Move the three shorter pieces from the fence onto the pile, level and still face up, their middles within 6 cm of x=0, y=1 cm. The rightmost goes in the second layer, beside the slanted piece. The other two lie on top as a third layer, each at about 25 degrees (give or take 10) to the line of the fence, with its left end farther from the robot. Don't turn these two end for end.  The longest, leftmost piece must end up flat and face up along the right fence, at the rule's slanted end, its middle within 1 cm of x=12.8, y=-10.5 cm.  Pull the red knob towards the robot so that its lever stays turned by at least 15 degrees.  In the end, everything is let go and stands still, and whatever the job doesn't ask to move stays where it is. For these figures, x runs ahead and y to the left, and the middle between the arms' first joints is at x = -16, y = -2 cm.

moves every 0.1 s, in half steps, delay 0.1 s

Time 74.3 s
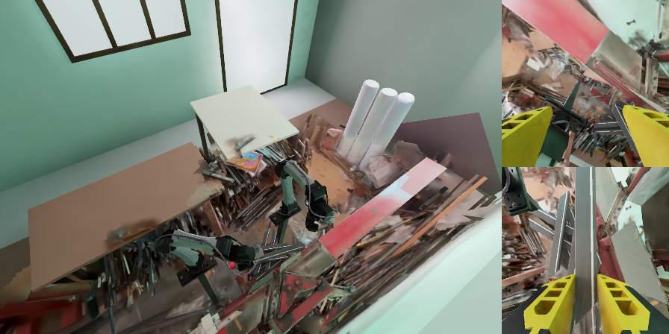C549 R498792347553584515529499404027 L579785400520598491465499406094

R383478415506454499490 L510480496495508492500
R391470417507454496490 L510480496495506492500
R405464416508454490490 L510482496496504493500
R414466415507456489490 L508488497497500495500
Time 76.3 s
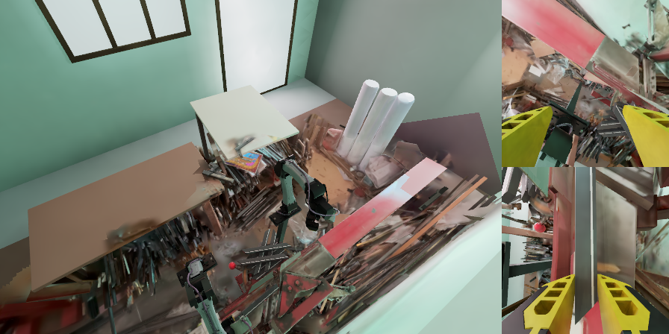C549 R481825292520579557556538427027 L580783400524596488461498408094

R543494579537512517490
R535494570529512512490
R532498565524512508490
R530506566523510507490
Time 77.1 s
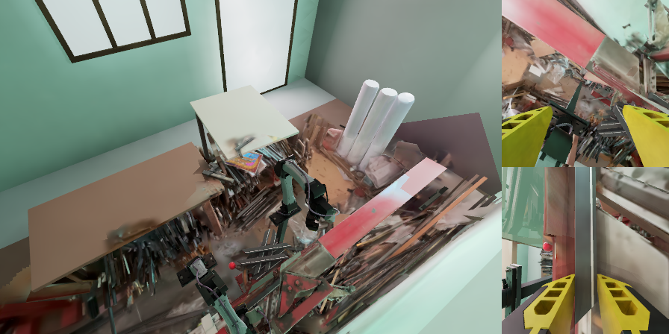C549 R492829305516574565551550430027 L580783400524596489461499408094

R500488526517504504490
R497488525517504504490
R496488524517504504490
R495490522515502505490
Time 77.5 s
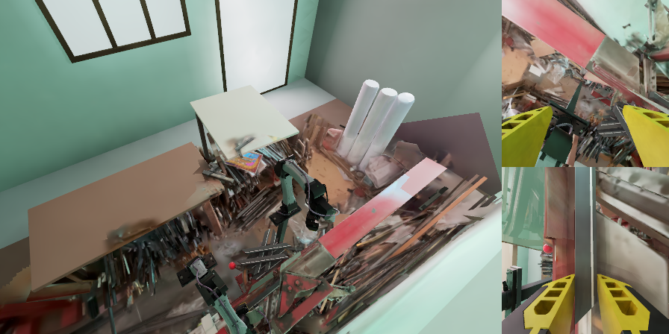C549 R493829305518573566550551430027 L580783400524596489461499408094

R495494518510500505490
R495496510505500504490
R498496504
hold
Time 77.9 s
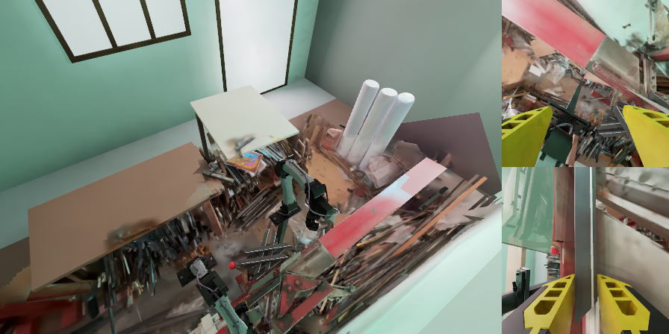C549 R492828308517570570548556433027 L580783400524596489461499408094

hold
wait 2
R500508500
R500518500
R500518500
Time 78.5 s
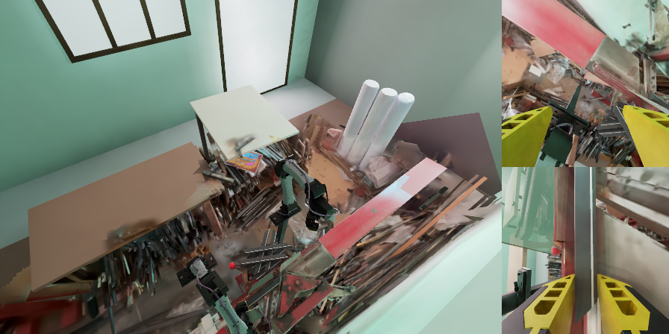C549 R492828308516569570548557433027 L580783400524596489461499408094

R502516496
R502512492
R499512491
R496512490
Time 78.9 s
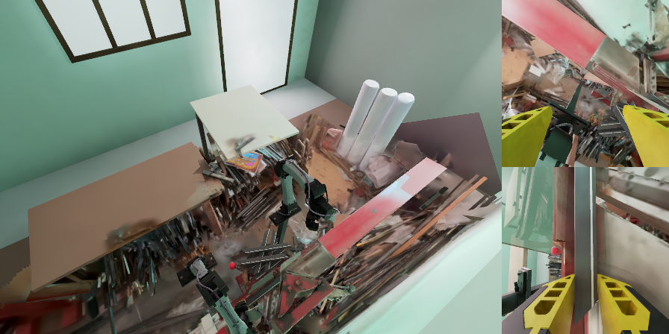C549 R491829309516569570548557433027 L580783400524596489461499408094

R495512489
R495512489
R495512489
R496512490
R496512490
R496512490
R496512490
R497510492
R496510493
R497506495
R498504497
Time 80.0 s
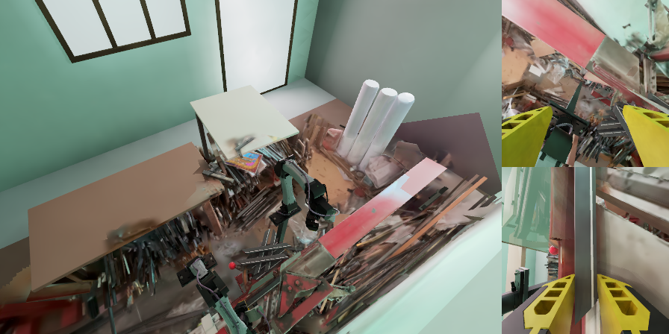C549 R491830308517570570548556433027 L580783400524596489461499408094

hold
hold
hold
hold
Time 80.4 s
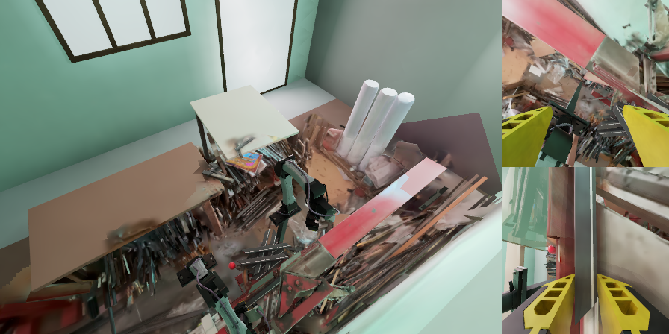C549 R491830308516570569549555433027 L580783400524596489461499408094

R500498500500500500514
R500498500500500500506
R500498500500500500505
hold
hold
